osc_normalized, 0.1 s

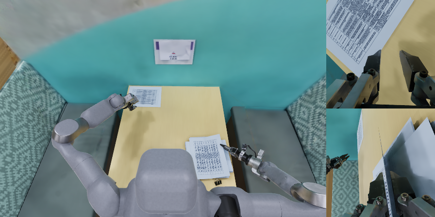R 400 -353 60, 60 75 -28, 3 -37 -93, 11. L 689 255 89, 52 -22 -83, -77 -53 -35, 25. Camera -83 -5 1198, 56 4 -83, 4 -100 -2

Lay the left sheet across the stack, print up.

[-0.002, -0.031, -0.008, -0.066, -0.004, 0.002, 0.31, 0.039, 0.043, -0.026, 0.005, 0.033, -0.036, 0.40]
